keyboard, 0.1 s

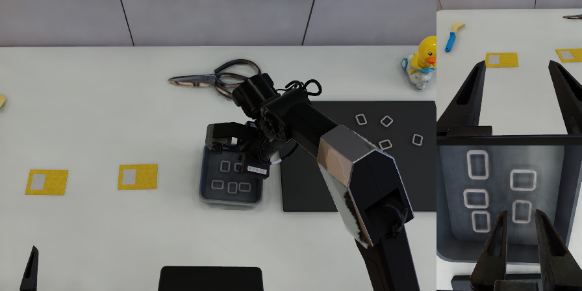R 46 827 347, -33 94 1, 9 2 100, 27. L -338 732 146, 4 7 100, 100 -2 -4, 63. Camera 855, 0 91 42, 100 0 0

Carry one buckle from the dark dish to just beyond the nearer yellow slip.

R> d26 r11 w2 e1 z10 L> d11 r20 w9 k5 e4 j4 x28
